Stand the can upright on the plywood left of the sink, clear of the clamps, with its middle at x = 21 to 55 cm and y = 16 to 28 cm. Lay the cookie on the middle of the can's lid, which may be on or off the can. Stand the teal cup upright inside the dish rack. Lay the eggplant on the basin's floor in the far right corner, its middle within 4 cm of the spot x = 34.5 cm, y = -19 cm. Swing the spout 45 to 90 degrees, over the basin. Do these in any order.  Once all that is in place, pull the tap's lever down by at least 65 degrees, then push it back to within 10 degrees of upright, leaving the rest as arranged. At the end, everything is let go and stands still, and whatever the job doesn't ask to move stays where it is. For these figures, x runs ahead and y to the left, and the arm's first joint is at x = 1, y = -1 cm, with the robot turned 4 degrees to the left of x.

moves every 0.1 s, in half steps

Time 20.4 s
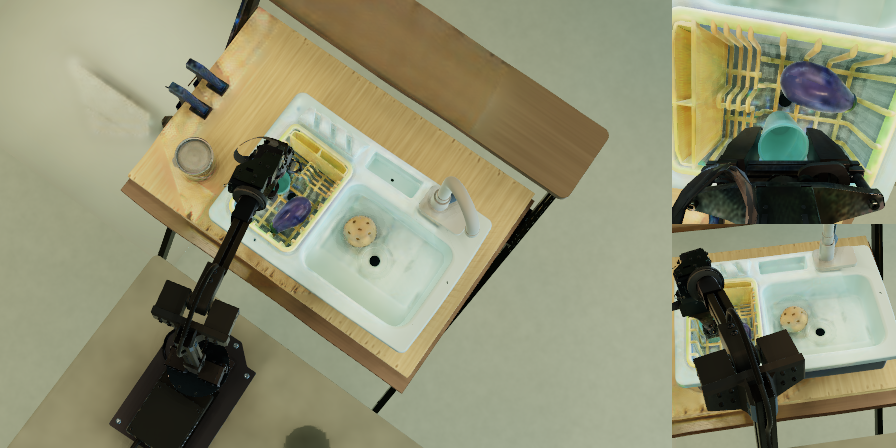C580 R480855329501600501453501412040

R496506501
R496504501
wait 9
R498502501498498501514
R498502501498498501511
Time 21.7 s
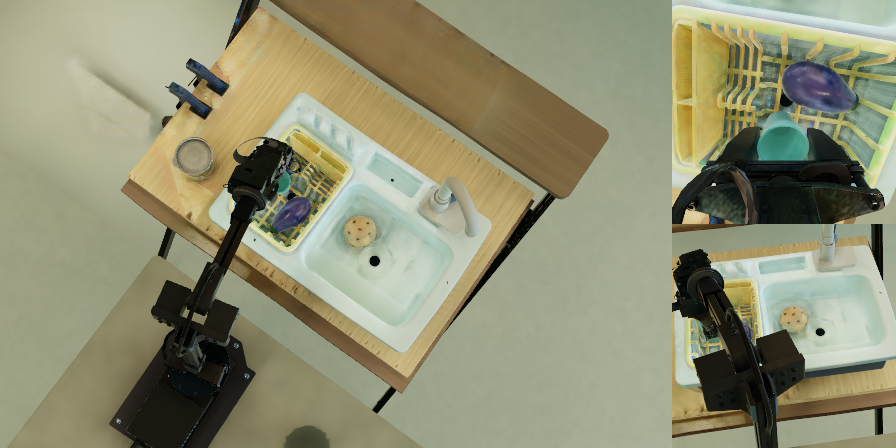C580 R479856329501600501454501411045

R501478502502500499508
R504444505507502497500
R522440496508510499500
R535444486506518500500
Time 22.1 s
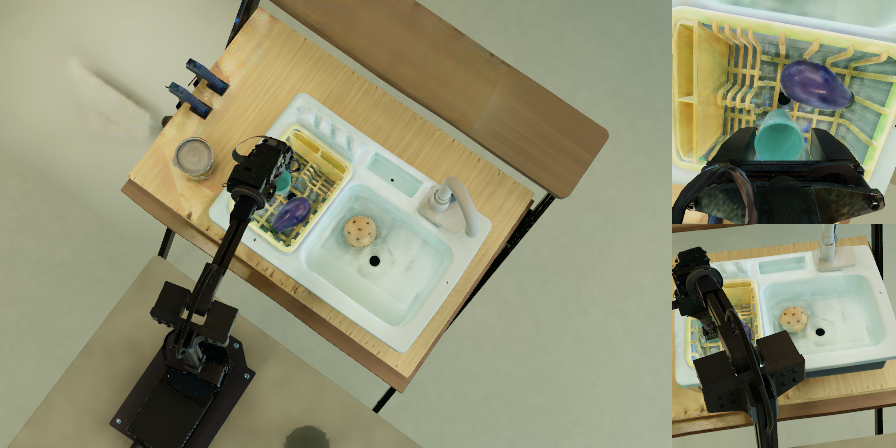C580 R480853328501600501453501412049

R567456468504534500500
R594466450503546501500
R615482438501554502500
R622492433499558503500
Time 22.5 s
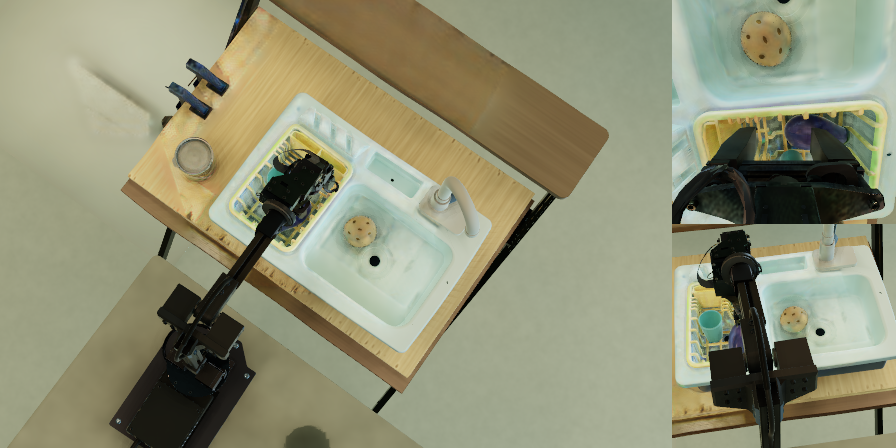C580 R497849321501600501431502428049

R610498436499554503500
R596502443501546502500
R565506462500532500500
R545504478501520497500
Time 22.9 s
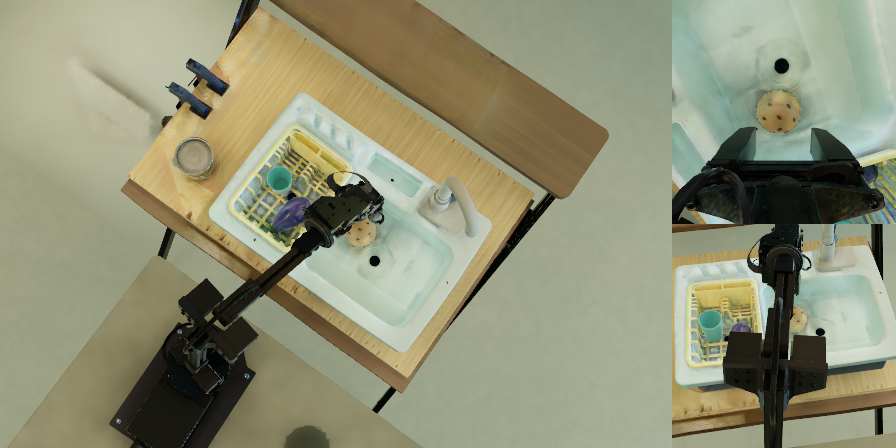C580 R513851312500600500415500448049

R522500491502510499500
R513492495
R509488496
R507488497
R508488499
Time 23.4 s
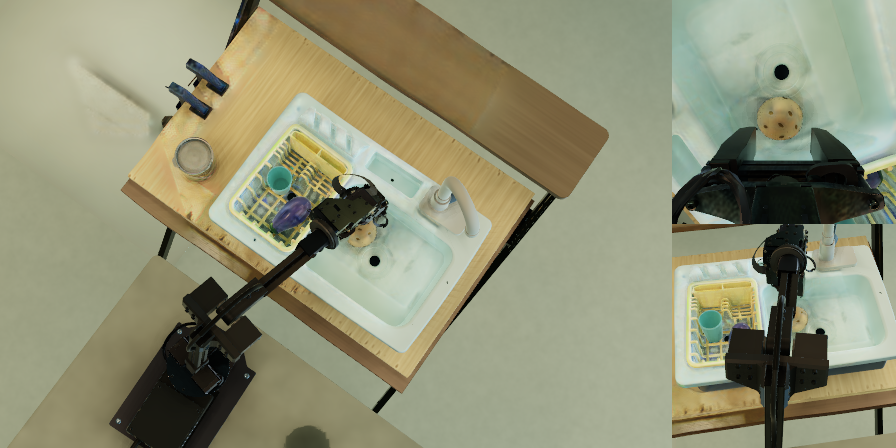C580 R514852311500600500414500450049

R507488497
R506492498
R502496499
R500496500
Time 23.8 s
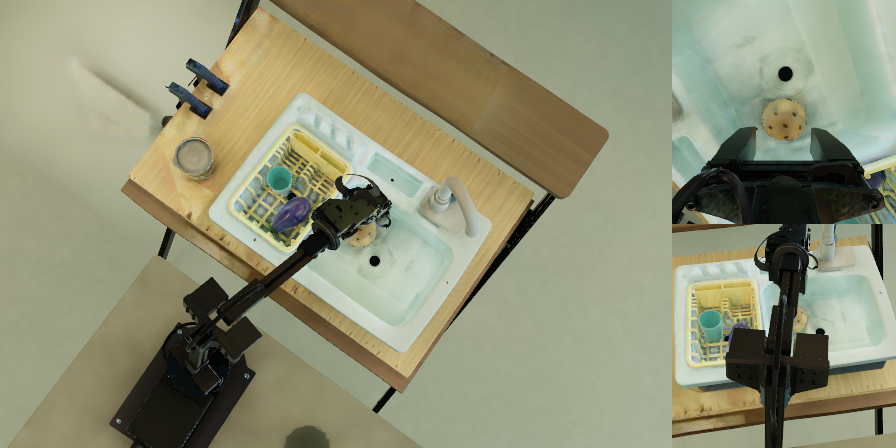C580 R515851311501600500413501451049

R500496500
hold
R497520497500498500500
R492542495499496503500
R493562494
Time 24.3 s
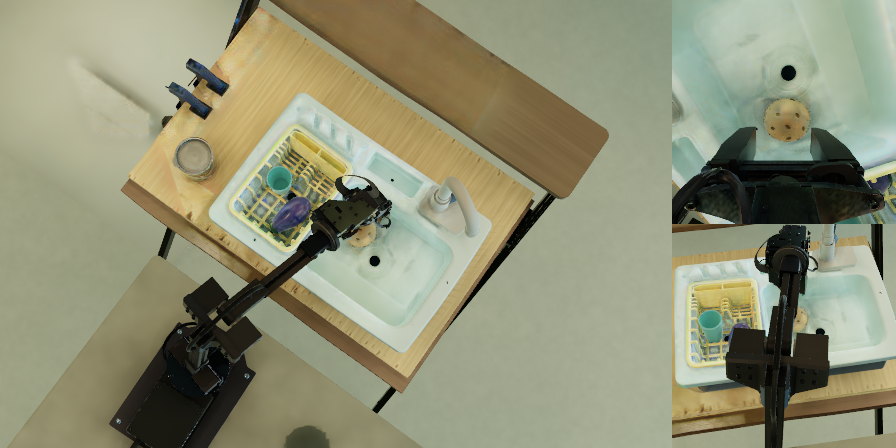C580 R516854312502600502413503451049

R491582493
R493570494495498504500
R494550496495498504500
R495526498
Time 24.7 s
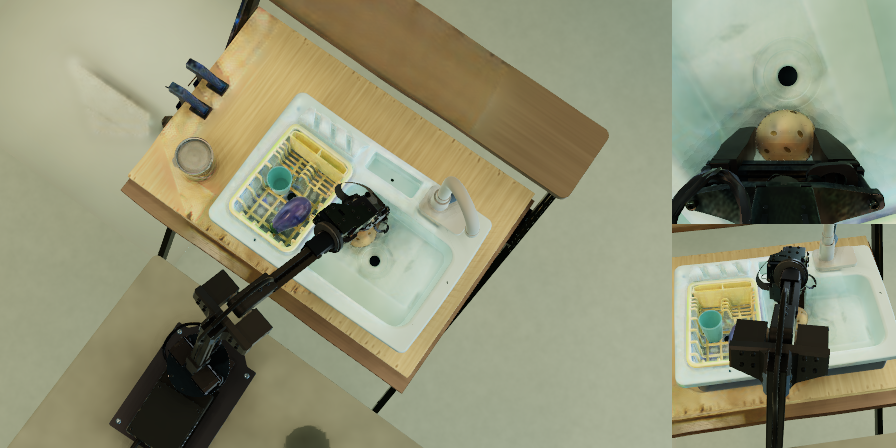C580 R515864311501600501413502451049

R494514496
R496508495
R497506497
R497506497
R497506497
R497506497
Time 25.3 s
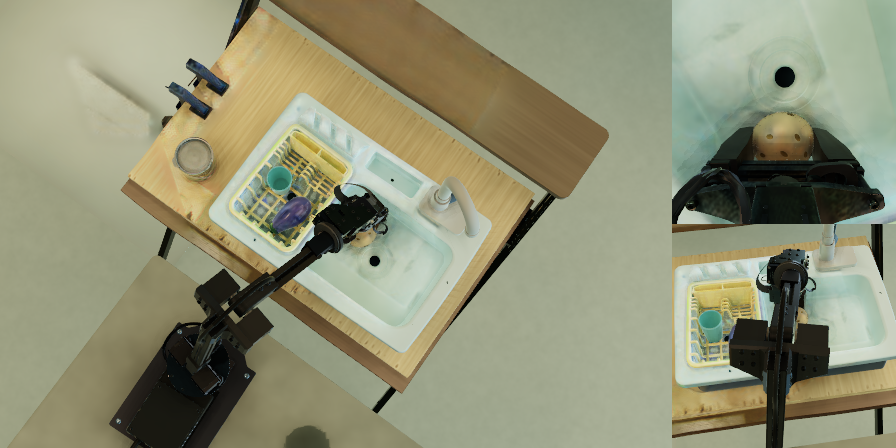C580 R515865311500600501413501451049

R497504499
hold
hold
hold
R500500500500500500476
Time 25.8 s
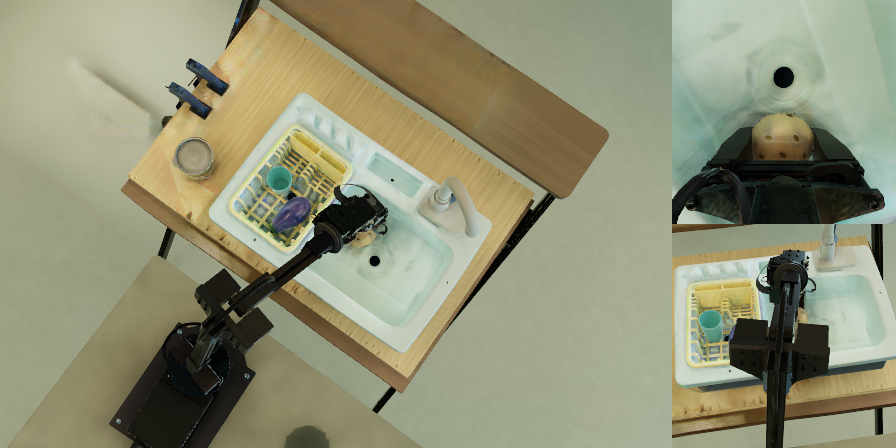C580 R515865311500600501413501451045

R500500500500500500476
R500500500500500500486
R500500500500500500491
R503476503502500499491
R506452504503500497491
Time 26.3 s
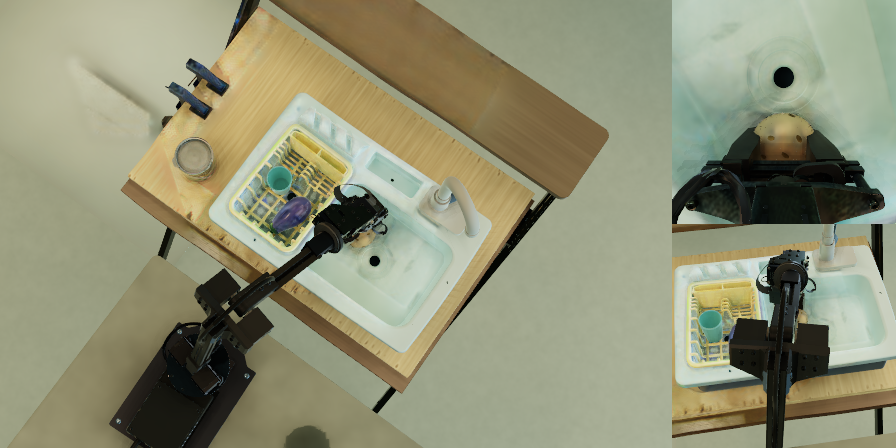C580 R514865311500600500413500451035

R502426510504500494490
R494408513
R492416514505498496490
R494438511
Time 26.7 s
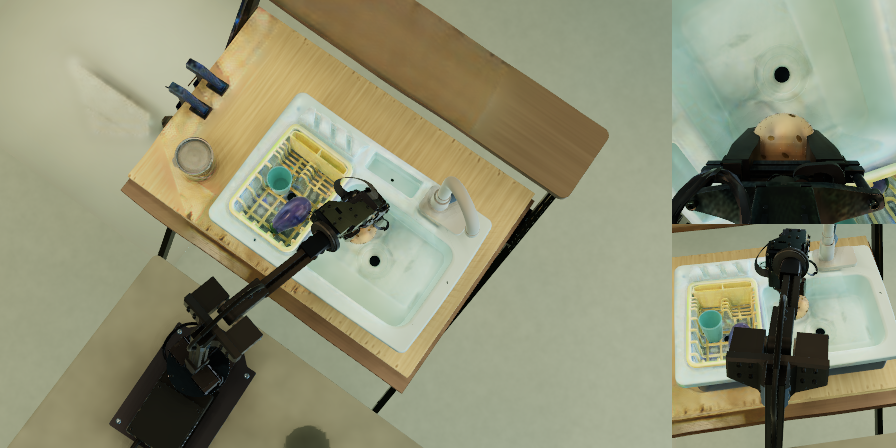C580 R514853311500600500413500451035

R492468507
R497482508
R498486505
R498488505
R498488505
R499488503
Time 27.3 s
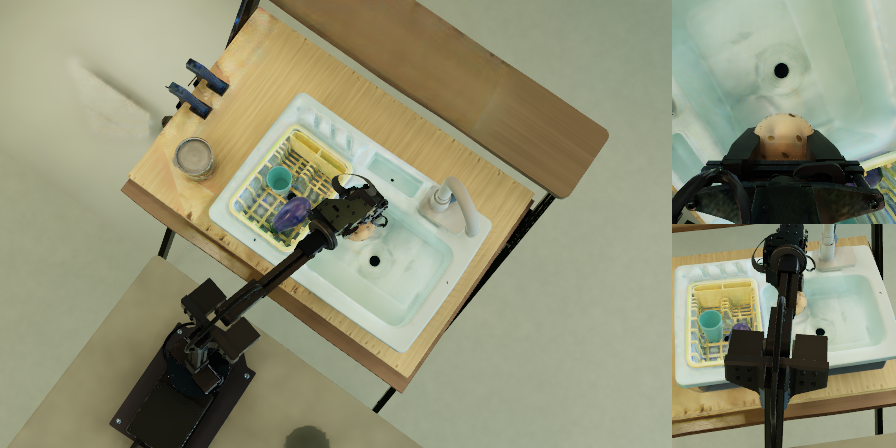C580 R514851311500600501413500450035

R499490503
R499494503
hold
hold
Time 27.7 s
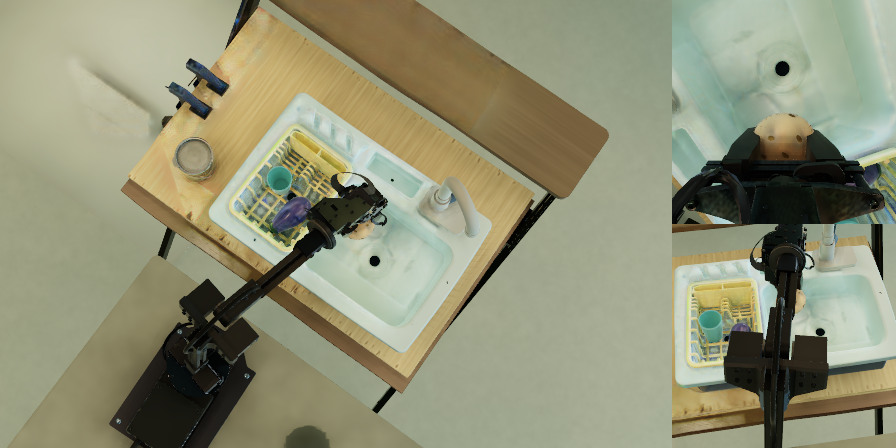C580 R514850312501600501413501450035

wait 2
R491490504500498500490
R481480507
R444478522498490501490
R412482532496482500490
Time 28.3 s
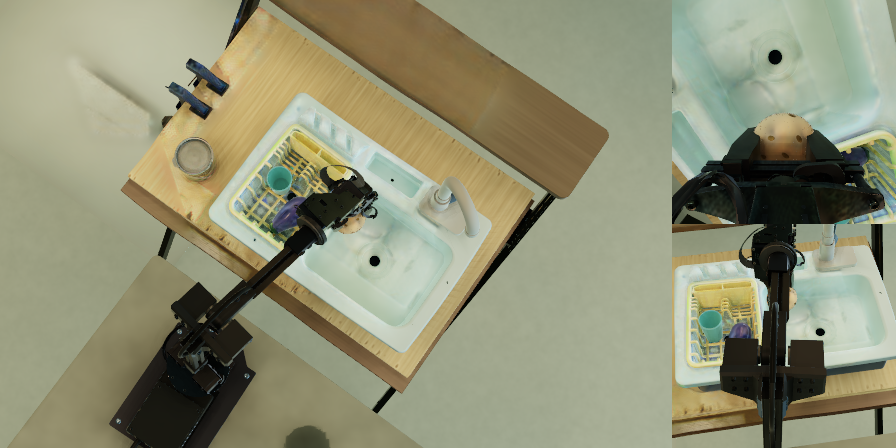C580 R507846315501600502414502448035

R381486546497474499490
R368494553497470499490
R364504557496470500490
R362512558494470500490
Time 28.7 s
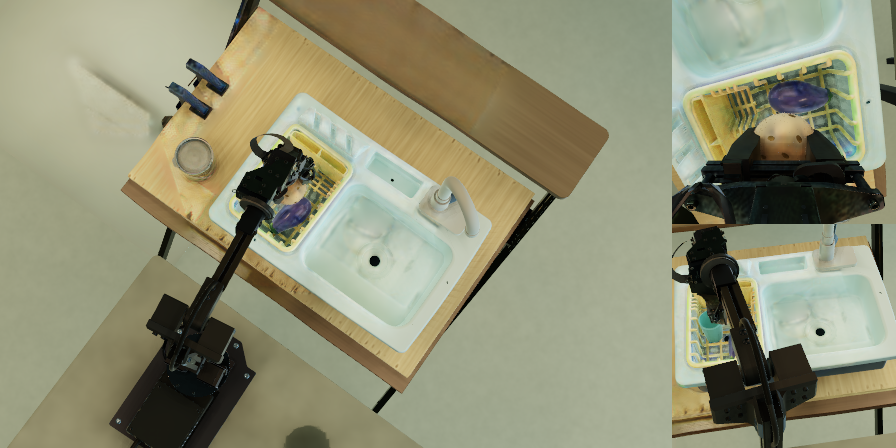C580 R482844326501600502423502436035

R361512563498468501490
R363510568504468499490
R365524566502470499490
R367540560499472498490
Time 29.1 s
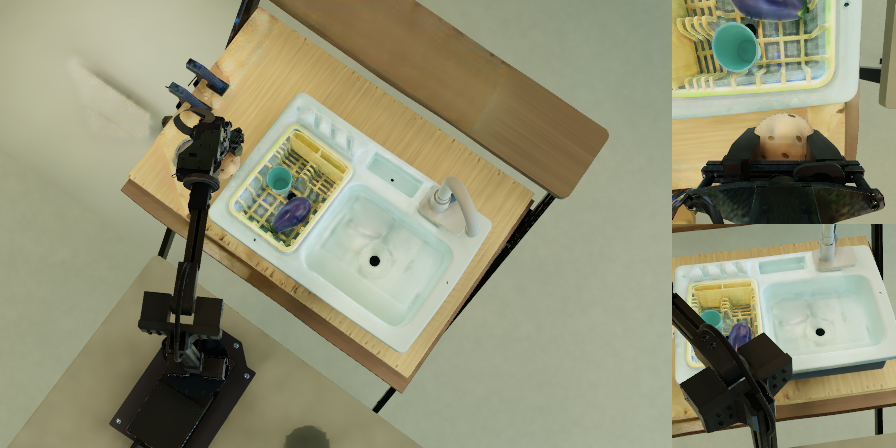C580 R456845337500600502435501424035

R401564538497478499490
R434580519493482498490
R474566504493492498490
R493552498
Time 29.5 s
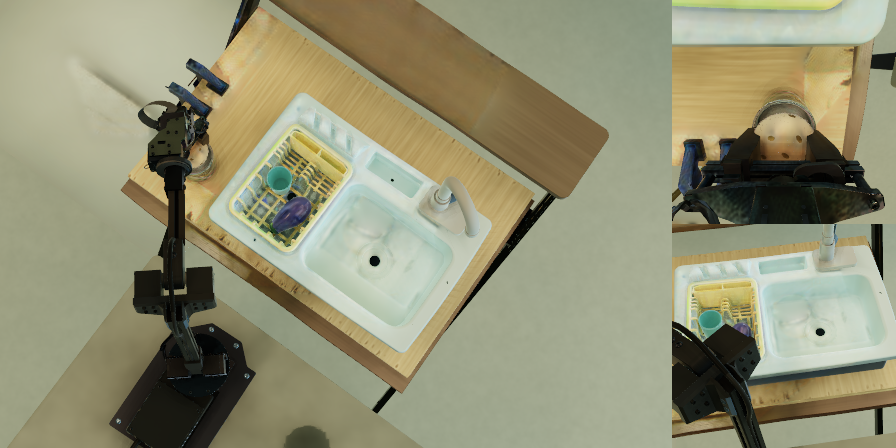C580 R445855342500600502442501418035

R499530496
R500518496
R501512497
R501512497
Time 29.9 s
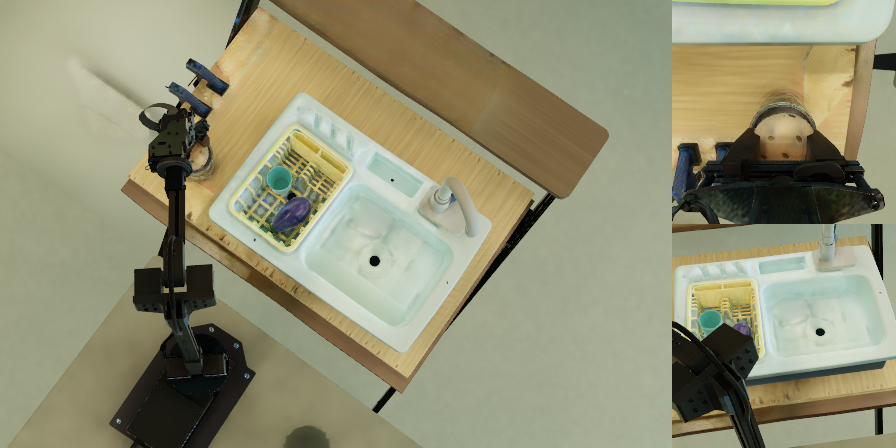C580 R445857342500600501442501418035

R501510497
R501510497
R501510497
R499506498
hold
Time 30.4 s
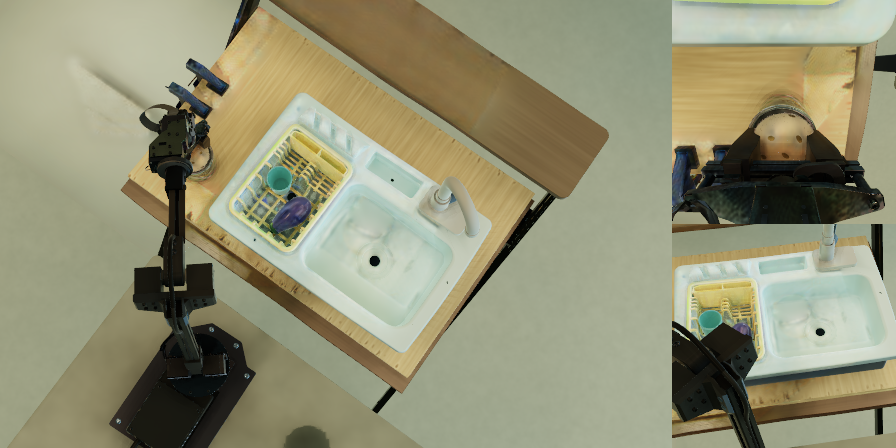C580 R445858342500600501442501418035

hold
hold
R500500500500500500516
R500500500500500500516
R500500500500500500511
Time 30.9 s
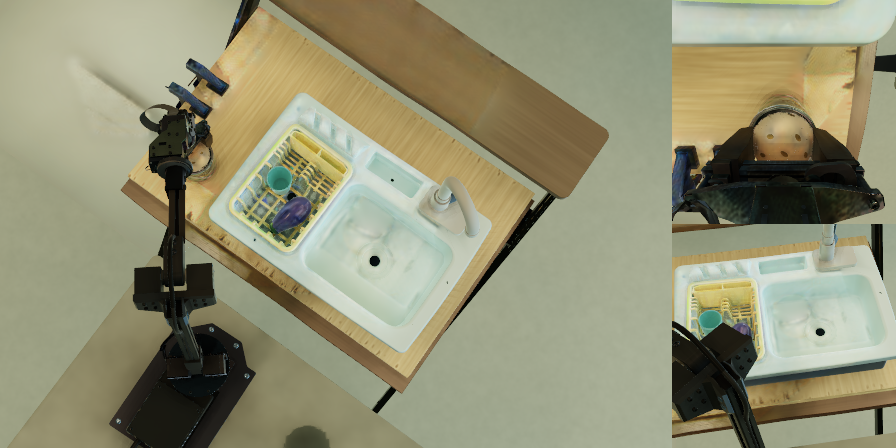C580 R445858342500600501442501418048

hold
R501474502503500501500
R501448504504500500500
R511432500506512500500
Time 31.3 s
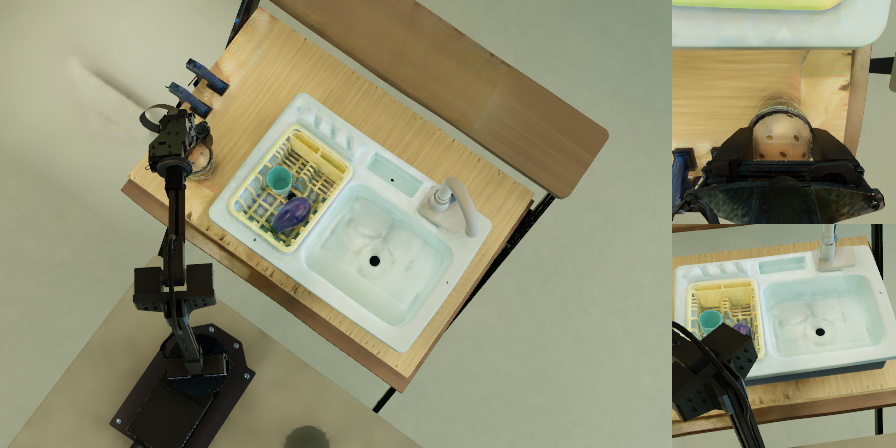C580 R445856341501600499441499419049

R524426495508524499500
R545442478510556494500
R563466463512582491500
R574480454511594489500
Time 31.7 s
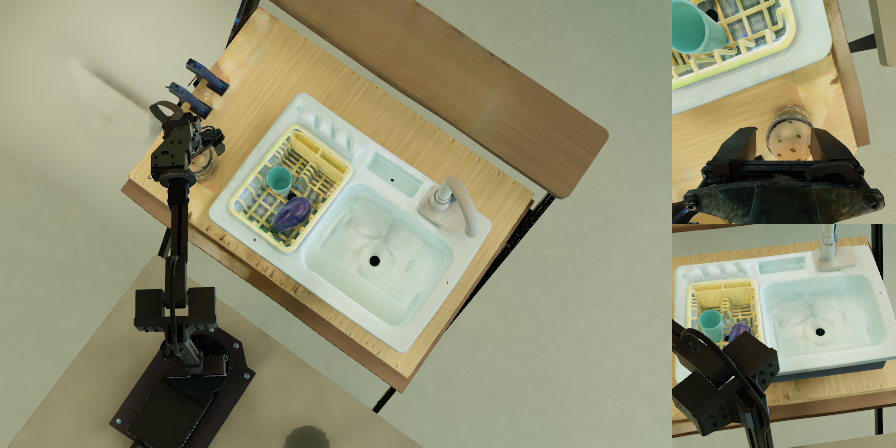C580 R453847337506600503413507451049

R576490447508598488500
R576488447505598485500
R575490445501598485500
R575492445499600486500
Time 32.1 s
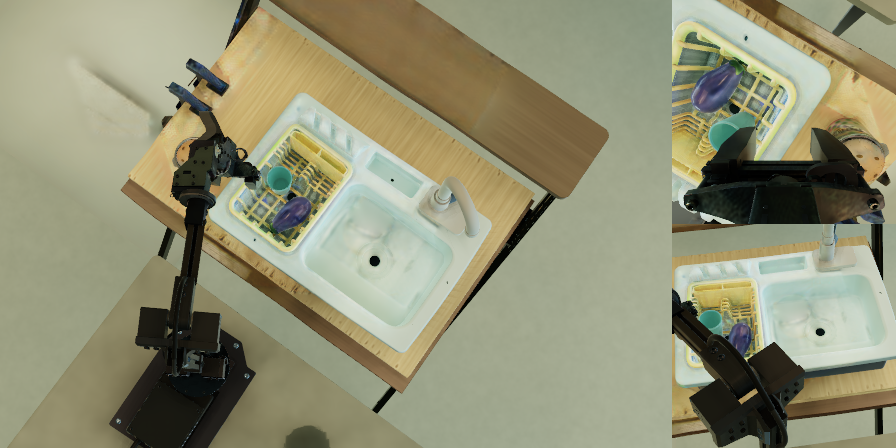C580 R469846327518598497403518519049

R574494443497600486500
R568496454496588489500
R561498463495578491500
R539506474494550496500
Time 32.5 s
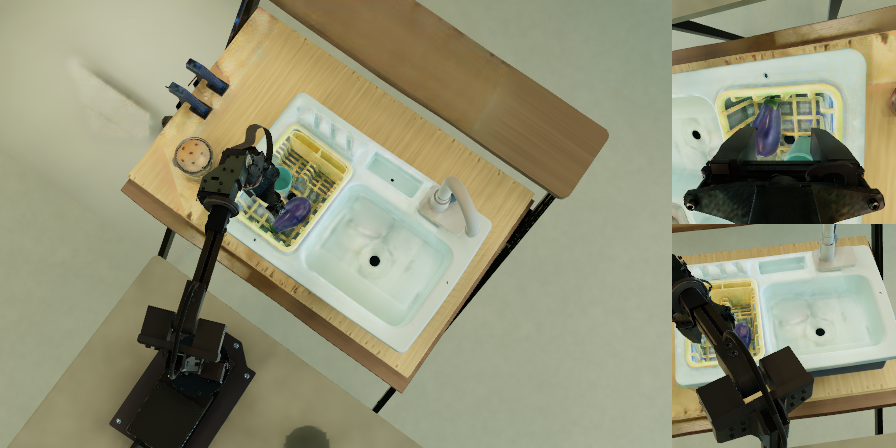C580 R481846318519597484431525568049

R523514482495524498500
R511510489496510500500
R507504495
R505500496
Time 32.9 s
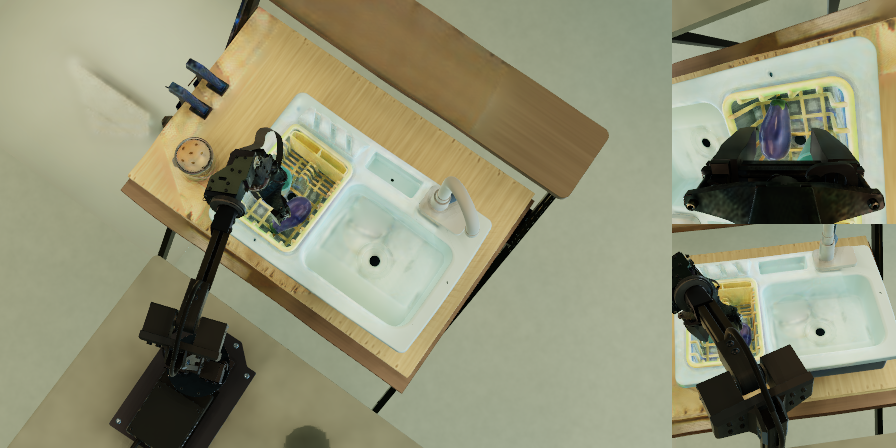C580 R483847317519596482436526572049

R505500496
R505500496
R505500496
R503500497
hold
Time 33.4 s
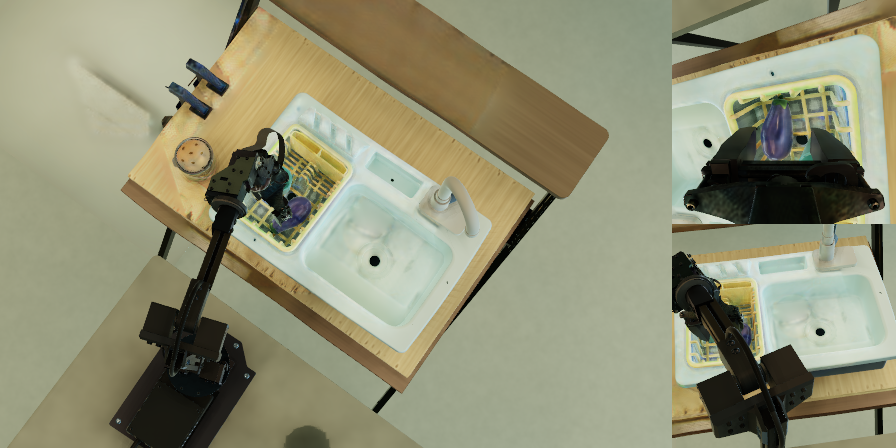C580 R484847316519596481436526572049

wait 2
R506508493
R513514489498496501500
R514532486498498501500
R512548491
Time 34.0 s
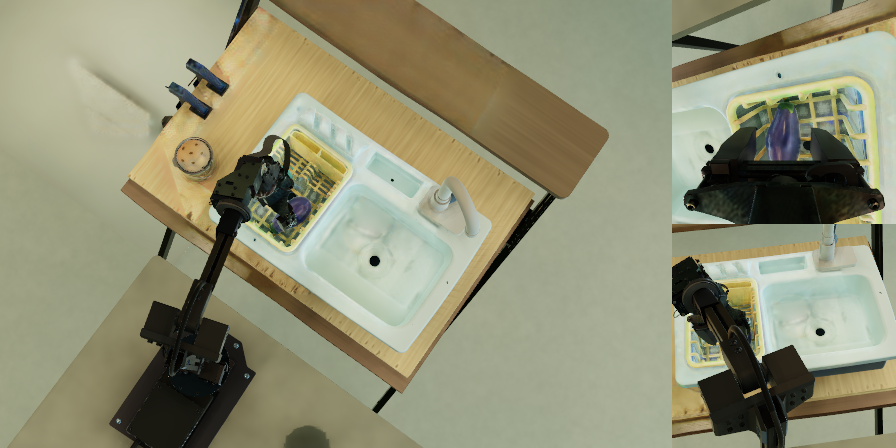C580 R486851314518596480437527573049

R506550493
R504546494
R503534497
R501528497
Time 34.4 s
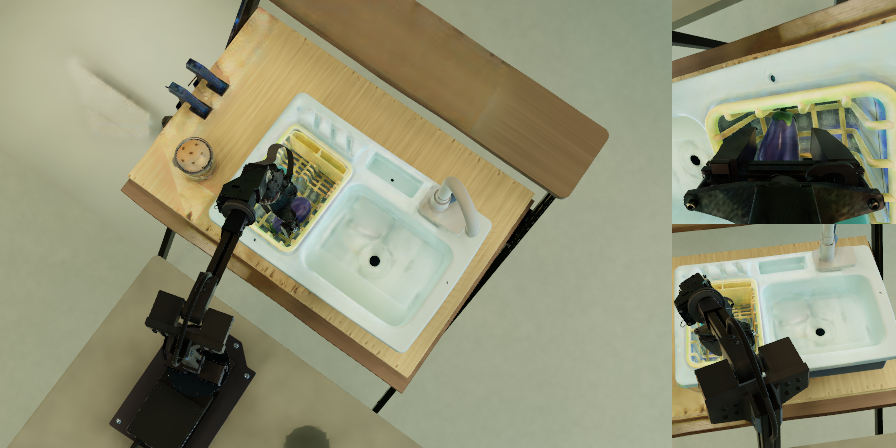C580 R487859313518596479436528572049

R500514500
R499506498
hold
hold
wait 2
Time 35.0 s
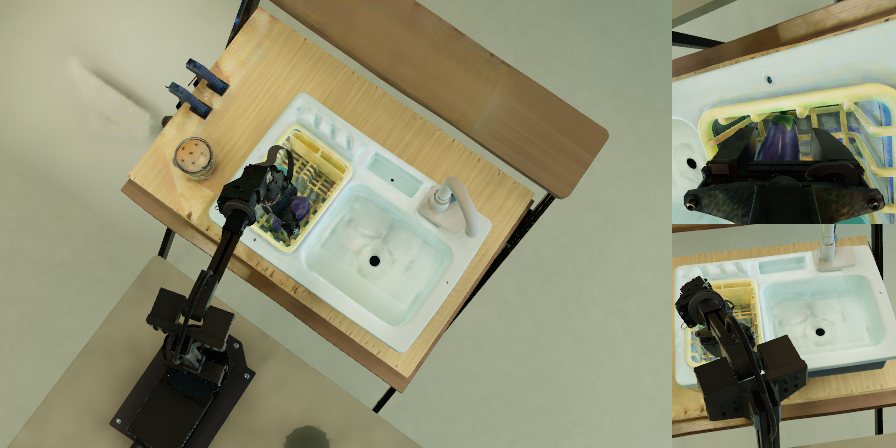C580 R486861313518596479436528572049

R501498502502500499480
R501498502502500499480
R500500500500500500488
R500498500500500500494
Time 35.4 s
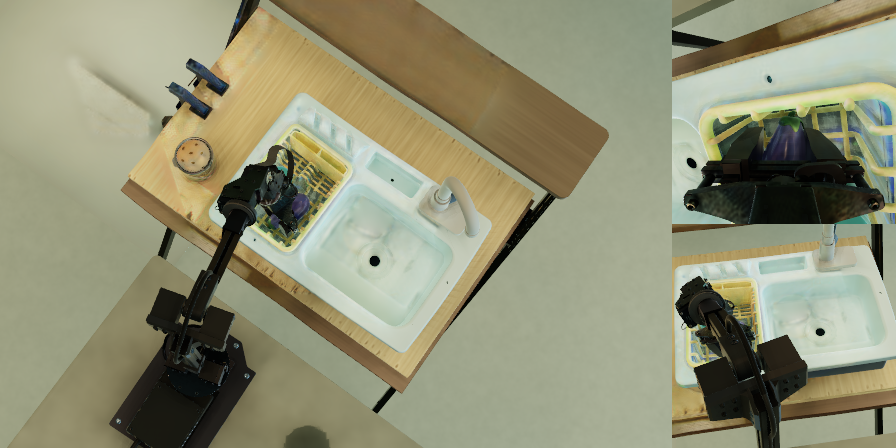C580 R487861313518596479436528572036

R495474504503498501494
R491450510505496502494
R502430506503500501504
R517410500504504500500
R524428495506506500500
